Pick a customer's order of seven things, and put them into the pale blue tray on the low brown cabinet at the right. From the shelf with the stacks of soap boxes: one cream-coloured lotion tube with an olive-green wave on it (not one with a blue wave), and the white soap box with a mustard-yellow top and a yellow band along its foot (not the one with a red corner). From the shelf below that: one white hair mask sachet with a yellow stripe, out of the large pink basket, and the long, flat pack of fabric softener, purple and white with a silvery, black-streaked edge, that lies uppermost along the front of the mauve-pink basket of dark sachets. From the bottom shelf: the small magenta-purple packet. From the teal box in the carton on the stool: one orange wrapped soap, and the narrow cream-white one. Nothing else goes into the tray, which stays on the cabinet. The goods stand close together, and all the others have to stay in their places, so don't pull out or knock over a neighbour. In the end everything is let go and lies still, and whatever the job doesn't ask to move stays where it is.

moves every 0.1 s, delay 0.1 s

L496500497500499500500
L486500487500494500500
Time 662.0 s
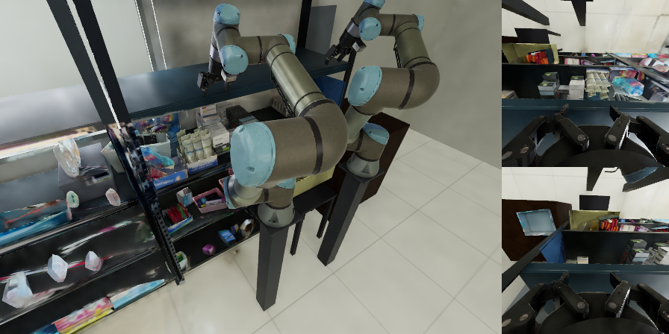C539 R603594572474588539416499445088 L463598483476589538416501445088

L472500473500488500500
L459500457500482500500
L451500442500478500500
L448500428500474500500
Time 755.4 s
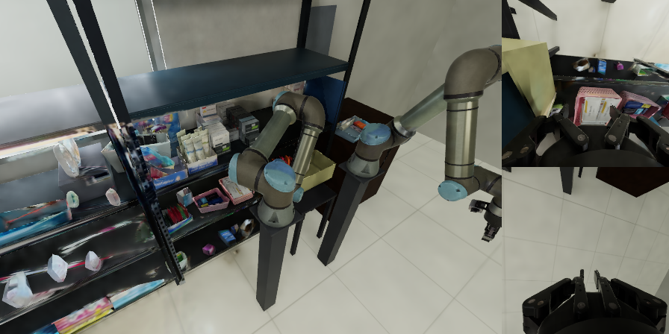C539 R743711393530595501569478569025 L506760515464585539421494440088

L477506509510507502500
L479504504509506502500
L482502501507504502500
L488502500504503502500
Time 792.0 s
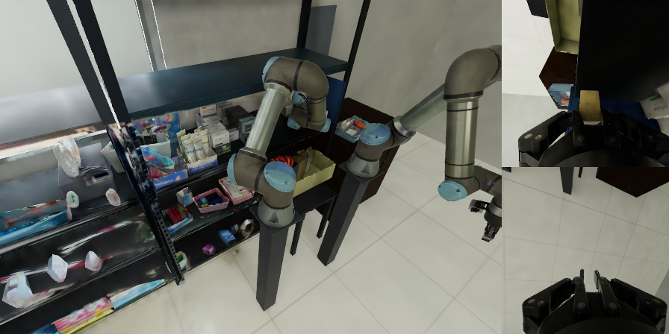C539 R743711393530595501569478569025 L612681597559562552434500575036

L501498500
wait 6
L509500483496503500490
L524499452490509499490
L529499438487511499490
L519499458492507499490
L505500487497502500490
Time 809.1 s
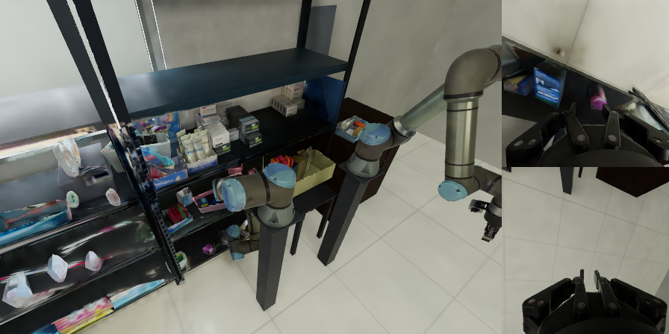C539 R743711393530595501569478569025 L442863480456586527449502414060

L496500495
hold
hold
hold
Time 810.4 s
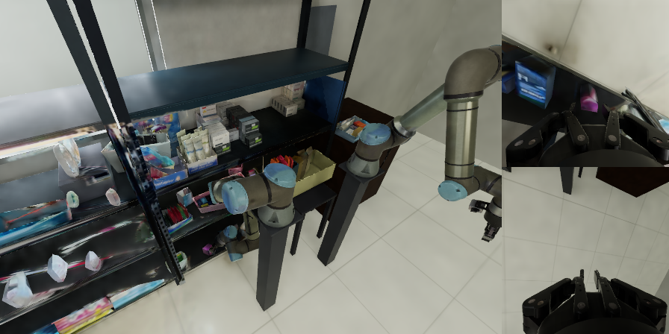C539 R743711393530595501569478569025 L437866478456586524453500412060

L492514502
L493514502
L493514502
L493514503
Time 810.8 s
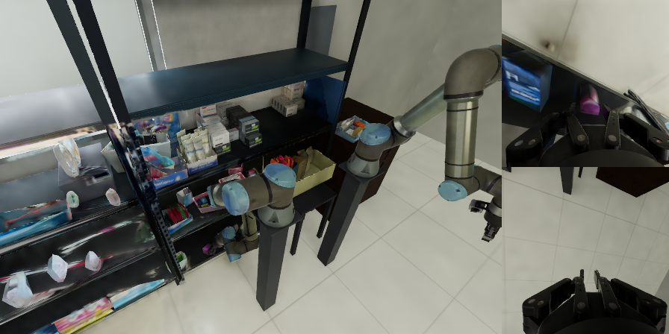C539 R743711393530595501569478569025 L434870480456586524453500412060

L493514503
L493514502
L493514502
L494514501
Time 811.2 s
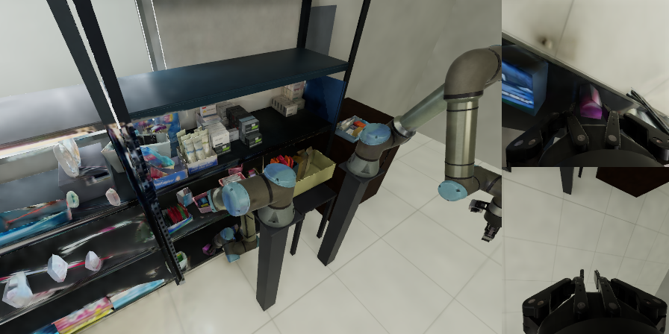C539 R743711393530595501569478569025 L432875482456586524453500412060

L494514501
L495512500
L496510501
L497508500
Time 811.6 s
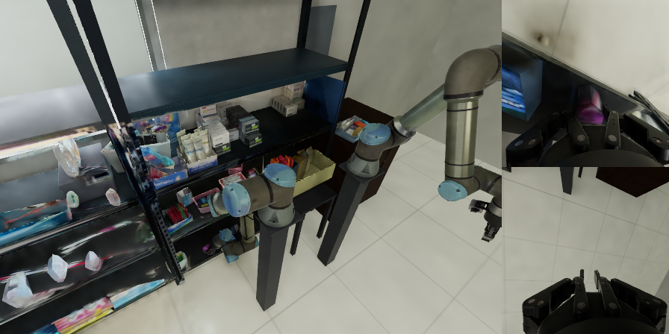C539 R743711393530595501569478569025 L429879483456586524453500412060

L497507500
L498504499
L500503498
L501501498500500500460
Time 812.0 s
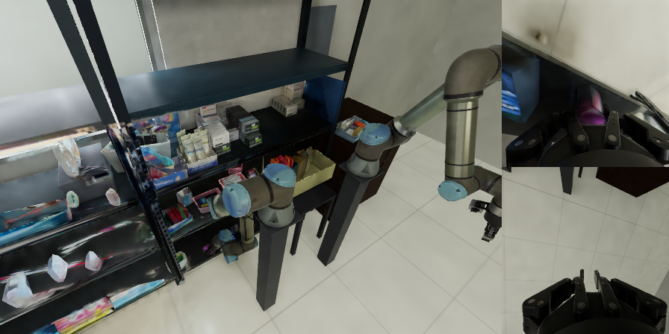C539 R743711393530595501569478569025 L428881483456587524453500412060

L501501498500500500460
L501501499500500500460
L501501498500500500460
L501501498500500500460
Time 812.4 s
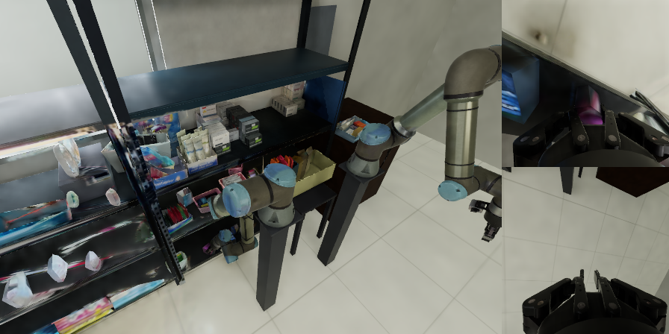C539 R743711393530595501569478569025 L429881483456586524453500412047

L501501498500500499460
L501501498
hold
hold
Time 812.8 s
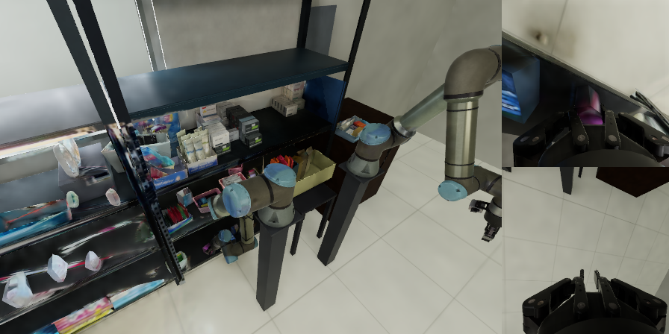C539 R743711393530595501569478569025 L429881483456587524453501412047

hold
L502495498
L503490497
L504485497
L503483500
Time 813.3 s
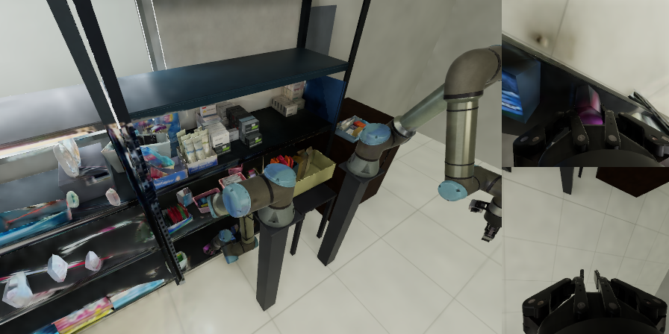C539 R743711393530595501569478569025 L430879482457587524453501412047

L505484498
L506485497
L507486496
L507486496
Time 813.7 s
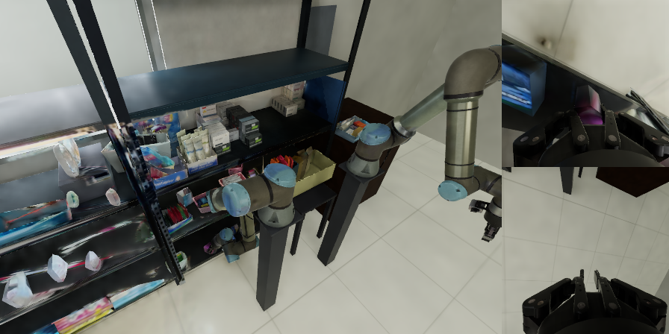C539 R743711393530595501569478569025 L432874480457587524453501412047

L507486496
L507486496
L507486496
L507486496
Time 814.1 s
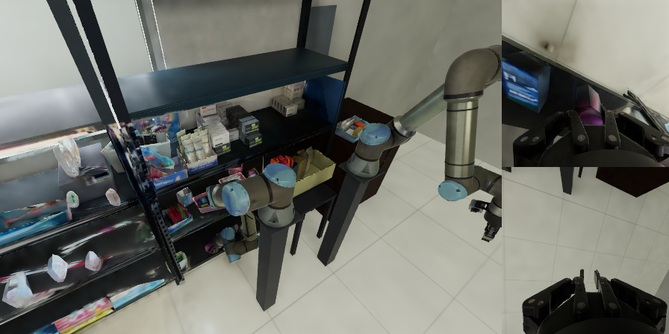C539 R743711393530595501569478569025 L435870478457587524453501412047

L508486496
L508486496
L505491498
L501496500
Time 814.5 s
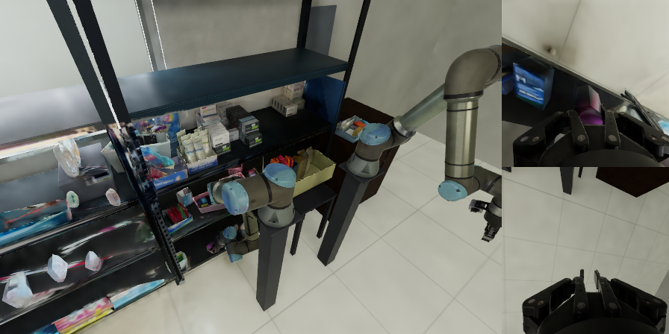C539 R743711393530595501569478569025 L438865476457587524452501412047

L499499502
L499499502
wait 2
L502498507500501501490
L511494522502506503490
L526488543505513506490
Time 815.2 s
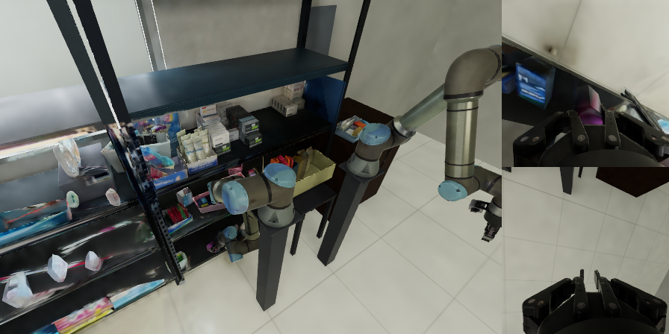C539 R743711393530595501569478569025 L439864478456586525452500412047

L543482561508521508490
L559478570510525509490
L573474573512528508490
L585471569514529508490
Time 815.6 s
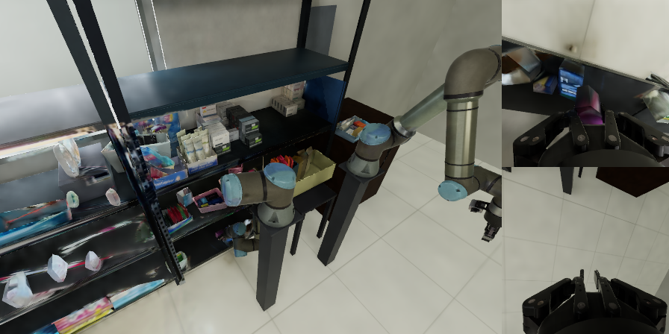C539 R743711393530595501569478569025 L454857500457579544431503428047

L591470561514529506490
L590472548514527505490
L580475535512523503490
L565480522510518502490
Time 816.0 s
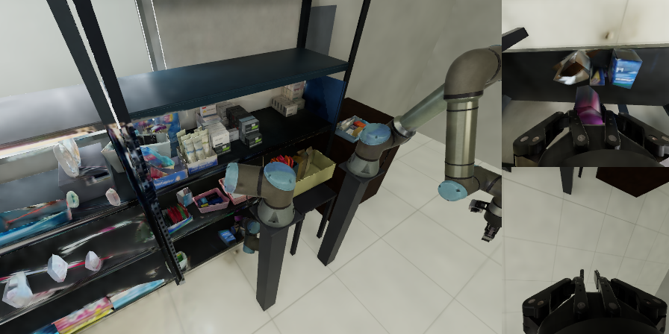C539 R743711393530595501569478569025 L486847521472566570410508457047

L541487512506511501490
L518495504503504500490
L504499500
hold
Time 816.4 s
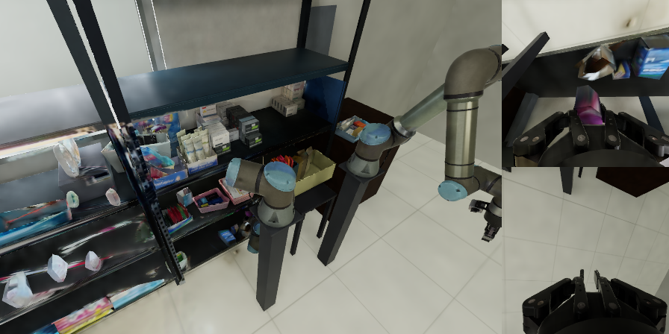C539 R743711393530595501569478569025 L500842526481560578405509469047

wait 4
L503501499499502500490
L514501500496506499490
L531500499492511498490
L549497498487516497490
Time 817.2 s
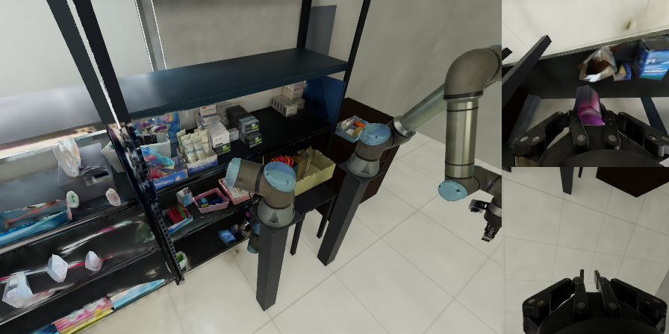C539 R743711393530595501569478569025 L503843525484562577404509473047

L563495492484521495490
L573490483481525494490
L579484471479527492490
L581474457477528491490
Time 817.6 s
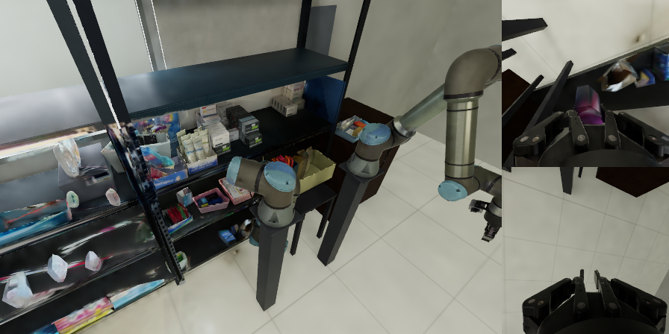C539 R743711393530595501569478569025 L525840521507577563401512497047

L579465445475529490490
L575454434474528489490
L568444427474527488490
L559435423475525487490
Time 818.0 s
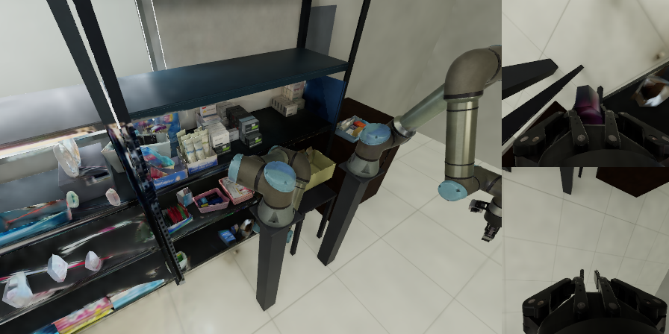C539 R743711393530595501569478569025 L553827500535589529407529525047

L548430422476523488490
L539429426478519489490
L530431434480516490490
L522439445483512491490
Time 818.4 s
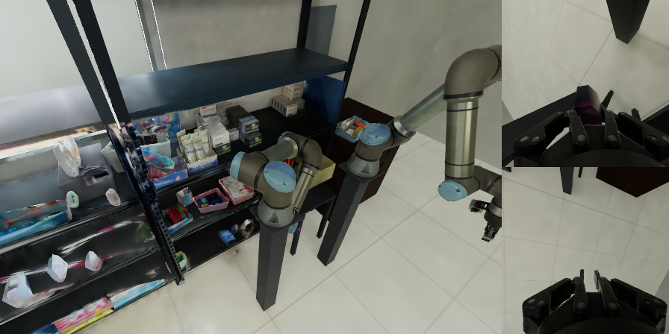C539 R743711393530595501569478569025 L570803473551585490422551536047

L515451459487509493490
L508469475492505496490
L504486490497503498490
L501497498
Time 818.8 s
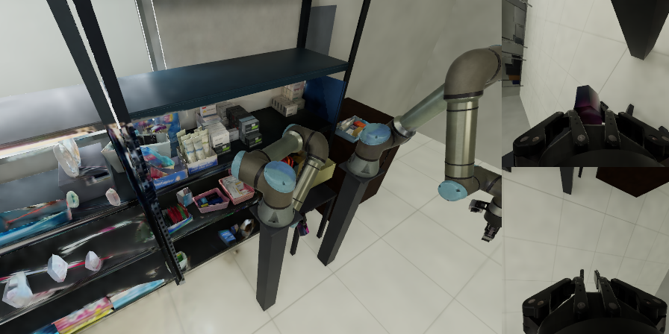C539 R743711393530595501569478569025 L575787459556578472430562535047

hold
hold
hold
L506500506501500499490
L521502524503500498490
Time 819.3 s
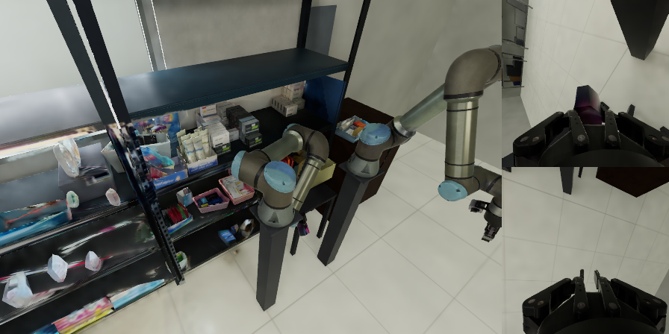C539 R743711393530595501569478569025 L576786459556578472431562536047

L543502551507500495490
L568497581510501492490
L589483604513501489490
L607461623515502488490
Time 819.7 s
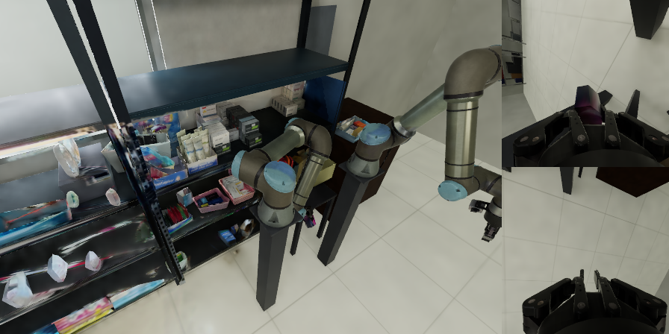C539 R743711393530595501569478569025 L592786479561576478435564542047

L573468583510501492490
L580449590511501491490
L592423600512501490490
L583427590511501490490
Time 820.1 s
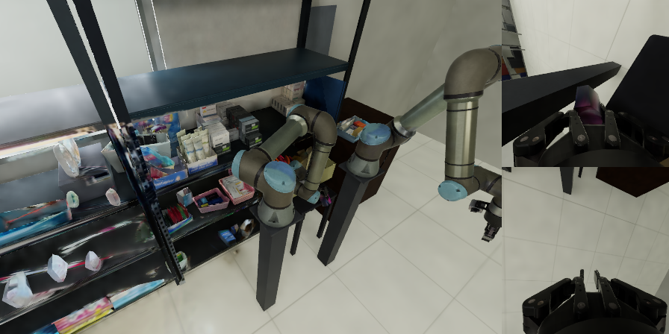C539 R743711393530595501569478569025 L623772514569571488443564552047

L578409582511501491490
L580386582512501490490
L572394575511501491490
L560390560510501491490
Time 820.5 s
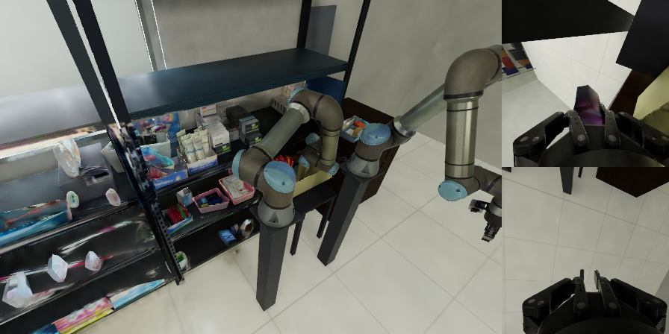C539 R743711393530595501569478569025 L654735547578563498452562563047

L554383552509501492490
L548392546509501492490
L535407530507501494490
L525422522506501495490
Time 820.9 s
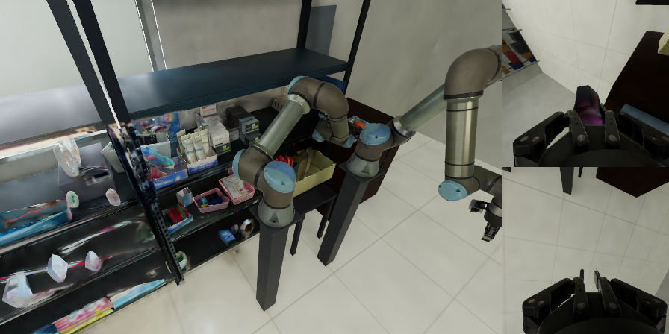C539 R743711393530595501569478569025 L672699565583555503459559570047

L526419522506501495490
L510462509502500498490
L503490501
L500497500
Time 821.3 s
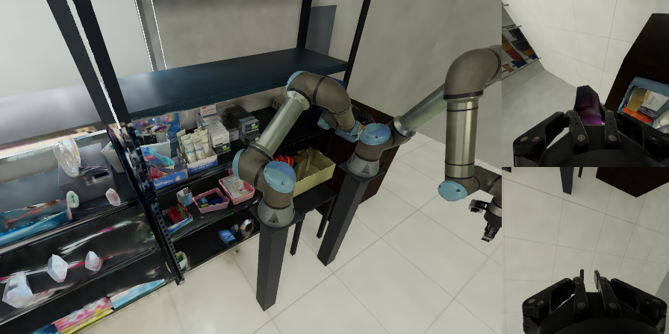C539 R743711393530595501569478569025 L679678571586551505462557573047

hold
hold
hold
hold
hold
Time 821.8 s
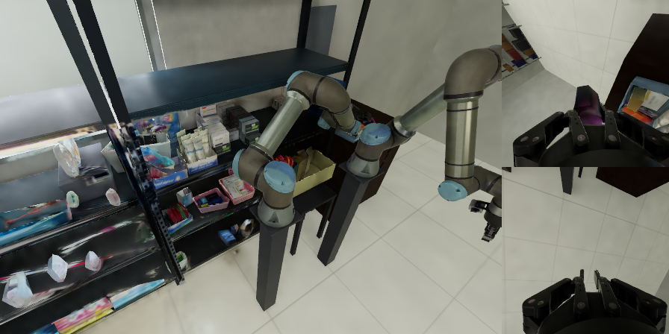C539 R743711393530595501569478569025 L679678570586551505462557573047

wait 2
L502503505501499501490
L505510519502496505490
L509520538503493510490
L510530554505489516490
L508535563506487520490
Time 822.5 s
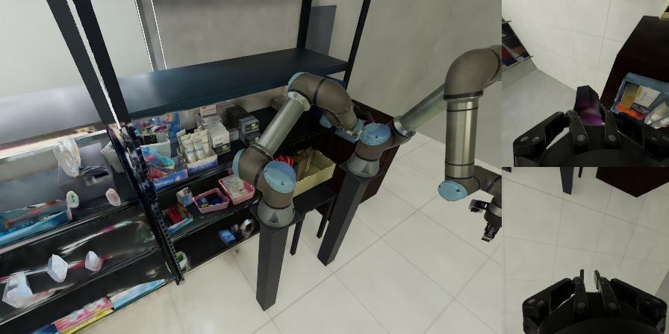C539 R743711393530595501569478569025 L680681579581558512453552572047

L502536567508486523490
L495534566508486525490
L489529560509487526490
L485523551508489525490
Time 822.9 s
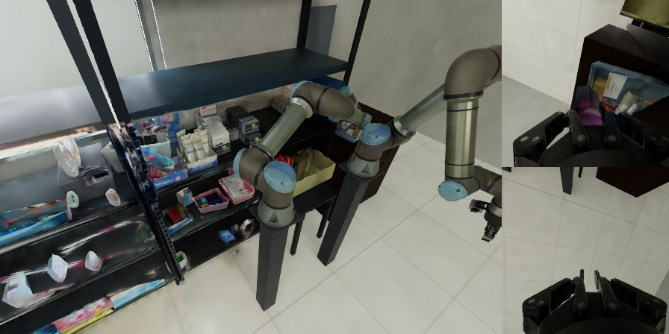C539 R743711393530595501569478569025 L680693603558576530429528565047

L483517541507492522490
L484511530506494517490
L489507517504496511490
L495504507502498505490
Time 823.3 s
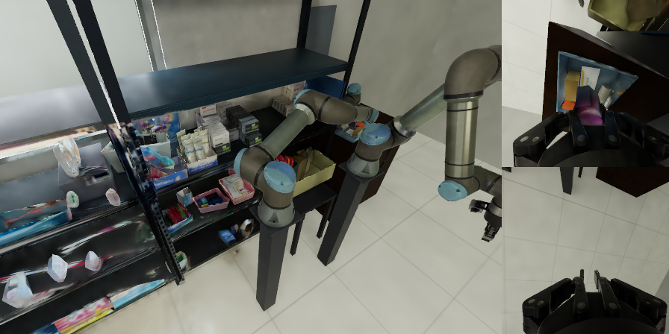C539 R743711393530595501569478569025 L674697617533584542419503558047

L499503501
L500503499
L500503499
L500503499
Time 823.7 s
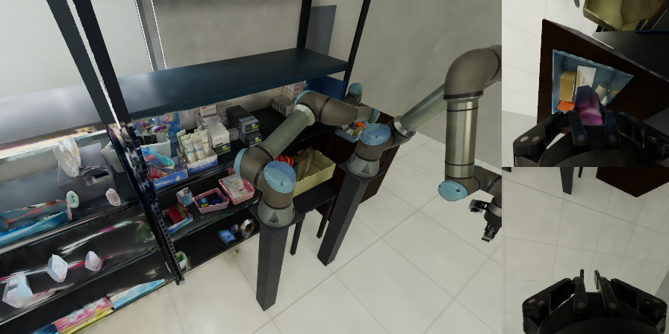C539 R743711393530595501569478569025 L674698619530585544418500557047

L501502500
hold
hold
hold
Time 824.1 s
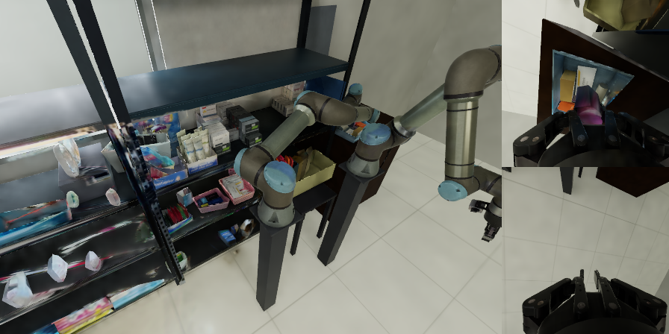C539 R743711393530595501569478569025 L674698619530585544418500557047

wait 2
L499506500
L499511500
L499515500
L499515500
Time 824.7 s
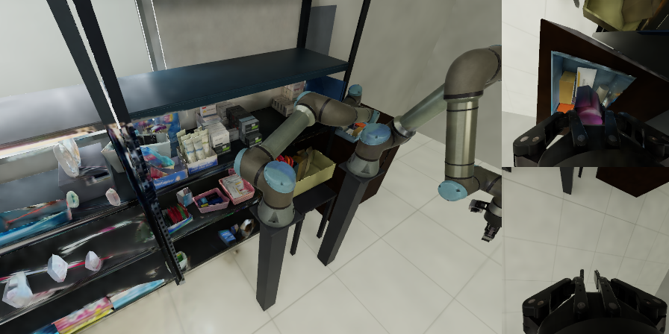C539 R743711393530595501569478569025 L674701618530585544418500557047

L499515500
L499515501
L499515501
L499515501
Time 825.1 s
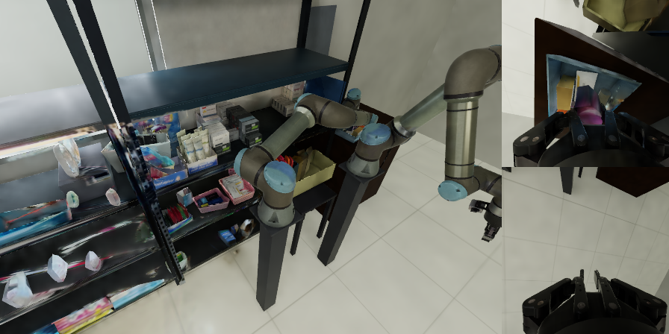C539 R743711393530595501569478569025 L674706618530585543418500557047

L499512501
L500512501
L500510501
L500509501
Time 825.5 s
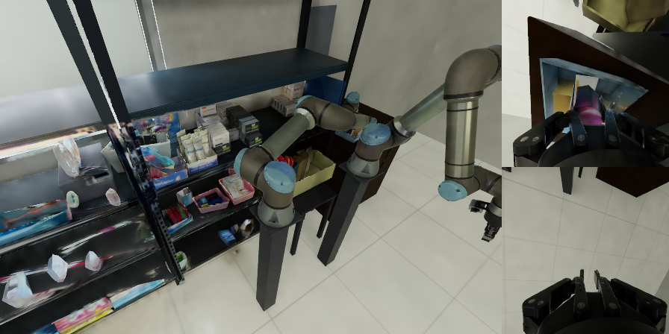C539 R743711393530595501569478569025 L673711618530585543418500557047

L500506501
L500506501
L500503501
hold
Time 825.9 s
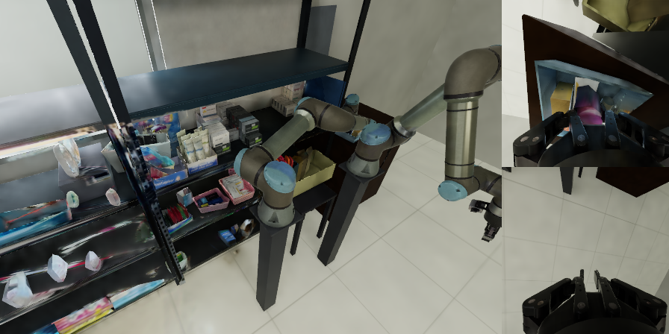C539 R743711393530595501569478569025 L673714618530585543418500557047

L500498501500500500514
L500498501500500500508
L500499501500500500508
hold
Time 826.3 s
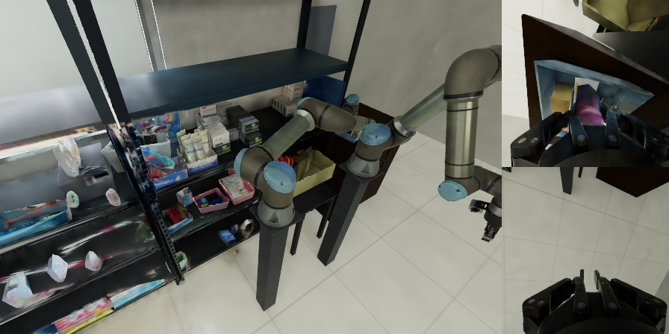C539 R743711393530595501569478569025 L673714618530585543418500557054

hold
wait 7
L499494499
L499489499
L499484499
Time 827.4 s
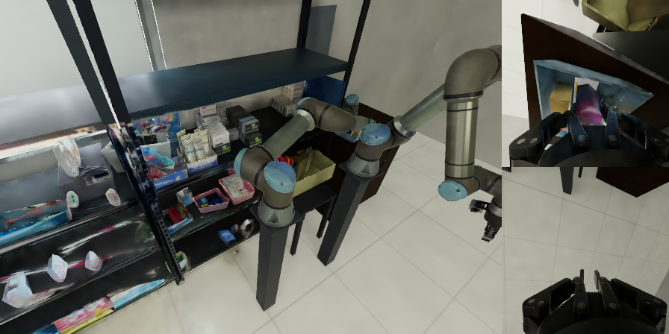C539 R743711393530595501569478569025 L673714618530585543418500557054

L500482499
L499483499
L499483499
L500483499
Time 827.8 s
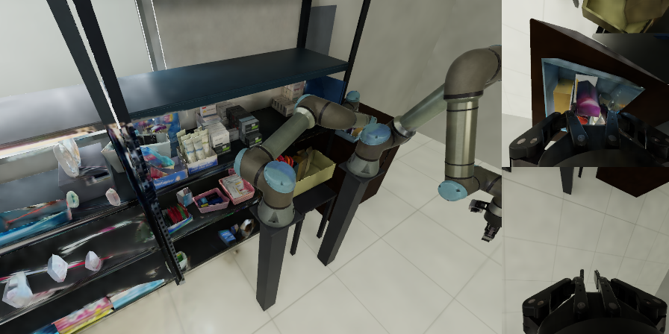C539 R743711393530595501569478569025 L673709618530585543418500557054

L499482499
L499482499
L499482498
L500483498
